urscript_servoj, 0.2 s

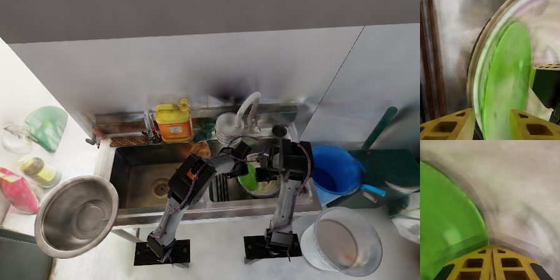R joints -12 130 53 -5 -15 -15, 338 -237 48, 19 23 -95, 9 -97 -22, 0. L joints -44 127 80 -22 4 -47, 332 -127 149, 20 -29 -94, 1 -95 30, 27. Camera -101 11 1140, 53 0 -85, -5 -100 -2
servoj([-0.2122, 2.2744, 0.9304, -0.0864, -0.2681, -0.2639]) # right
rq_move(255) # right
servoj([-0.7736, 2.2227, 1.3987, -0.3893, 0.0702, -0.8255]) # left
rq_move(183) # left

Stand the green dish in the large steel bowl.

servoj([-0.2005, 2.2892, 0.9279, -0.1204, -0.2862, -0.2585]) # right
servoj([-0.7697, 2.2415, 1.3921, -0.3626, 0.0762, -0.8150]) # left
rq_move(185) # left
